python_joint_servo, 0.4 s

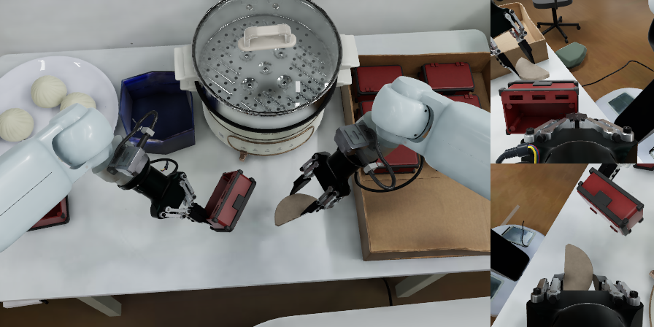R joints 7 41 -61 86 23 -4 -63, 416 -111 114, -20 51 -84, 94 35 -1, 45. L joints 1 -45 53 -82 -26 -7 71, 385 61 131, -34 -64 -69, -87 50 -4, 3. Camera 91 18 1094, 39 -3 -92, -8 -100 0
right.servo_j([0.121, 0.708, -1.073, 1.494, 0.404, -0.071, -1.105])
right.gripper.move(0.045)
left.servo_j([0.012, -0.777, 0.933, -1.434, -0.448, -0.128, 1.236])
left.gripper.move(0.003)

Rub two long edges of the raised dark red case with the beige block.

right.servo_j([0.151, 0.664, -0.903, 1.649, 0.521, -0.275, -1.130])
right.gripper.move(0.000)
left.gripper.move(0.000)
